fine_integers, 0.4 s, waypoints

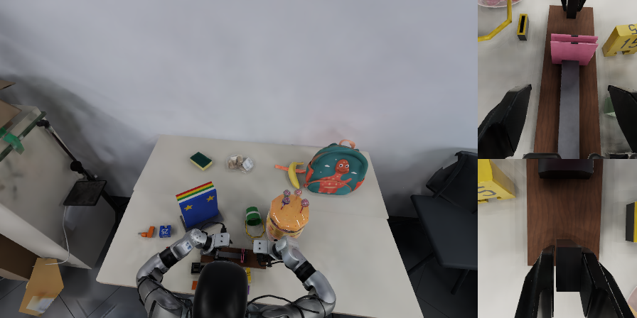R 254 -133 31, 0 43 -90, 100 -1 0, 14. L 258 3 54, 1 -76 -65, -100 -3 3, 66. Camera -78 -38 1030, 64 3 -77, 8 -100 3
25394,-13324,3078,-19886,-19676,-4454,1399,25807,262,5433,17392,-16678,7751,6598

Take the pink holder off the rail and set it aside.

25378,-13350,3083,-19892,-19665,-4433,0,25467,-1405,5318,16898,-16897,7841,6678
